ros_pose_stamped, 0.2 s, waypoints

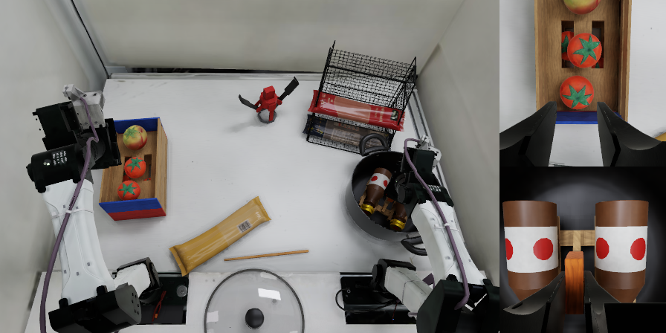R 248 -366 99, 56 -32 -76, -50 -86 -1, 14. L 260 371 274, 70 8 -71, 11 -99 0, 36. Camera -155 46 951, 49 -1 -87, 0 -100 1
right_pose: {position: {x: 0.2484, y: -0.3661, z: 0.0993}, orientation: {x: 0.906, y: -0.247, z: 0.332, w: 0.084}}
right_gripper: {position: 0.0140}
left_pose: {position: {x: 0.2598, y: 0.3711, z: 0.2739}, orientation: {x: -0.923, y: -0.050, z: -0.381, w: 0.021}}
left_gripper: {position: 0.0363}

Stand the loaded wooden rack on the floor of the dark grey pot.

right_pose: {position: {x: 0.2523, y: -0.3681, z: 0.1030}, orientation: {x: 0.901, y: -0.249, z: 0.343, w: 0.093}}
right_gripper: {position: 0.0000}
left_pose: {position: {x: 0.2599, y: 0.3711, z: 0.2742}, orientation: {x: -0.923, y: -0.050, z: -0.381, w: 0.021}}
left_gripper: {position: 0.0356}
